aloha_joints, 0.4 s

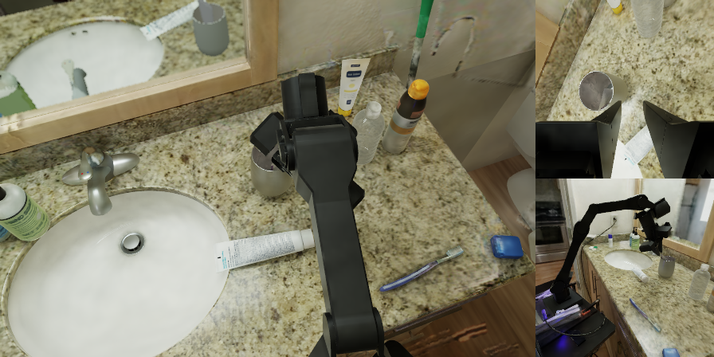R joints -36 117 125 -71 5 49, 385 -294 167, 32 -34 -88, -95 -13 -30, 25. Camera 146 0 758, 39 -35 -85, -67 -74 -1
[-0.624, 2.044, 2.187, -1.234, 0.083, 0.855, 0.29]

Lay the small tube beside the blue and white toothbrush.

[-0.570, 2.077, 2.233, -1.240, 0.120, 0.874, 0.30]
